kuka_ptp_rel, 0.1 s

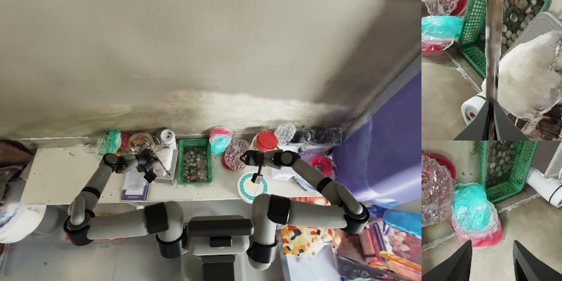R joints -37 98 -41 -140 -53 -34 -11, 356 -151 306, 35 56 -75, -9 82 57, 35. L joints -51 94 -58 -111 -35 -47 -11, 369 266 288, 32 -56 -76, -37 67 -64, 4. Camera -90 35 1350, 46 -3 -89, -4 -100 1

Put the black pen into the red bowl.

R: PTP_REL {A1 0.04, A2 -0.90, A3 0.23, A4 0.03, A5 -0.21, A6 -0.30, A7 -0.17}
R: GRIP(36.1)
L: PTP_REL {A1 5.11, A2 1.25, A3 5.99, A4 -3.19, A5 0.05, A6 0.34, A7 -0.47}
L: GRIP(0.0)
